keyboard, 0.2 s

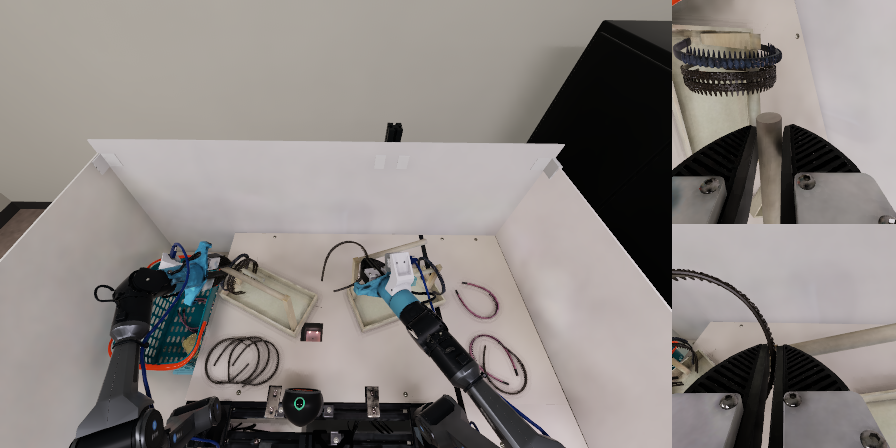R 91 636 386, -37 38 85, 92 25 29, 5. L -309 680 397, 32 71 62, 32 -70 64, 17. Camera 923, 1 77 64, 100 -1 0

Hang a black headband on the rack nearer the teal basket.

R> a27 r3 w11 i4 q5 l4 x5 L> x17
